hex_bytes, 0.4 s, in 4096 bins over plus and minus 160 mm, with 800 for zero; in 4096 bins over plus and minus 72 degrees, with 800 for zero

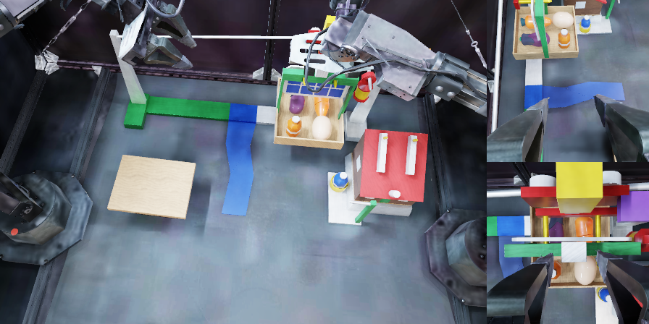R 164 561 478, 3 86 51, 100 1 -8, 38. L -84 521 468, 76 65 -7, -8 -1 -100, 41. Camera 838, 2 90 44, 100 -2 0

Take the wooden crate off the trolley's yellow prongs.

7FE80784A80080080066A800800800800800800592
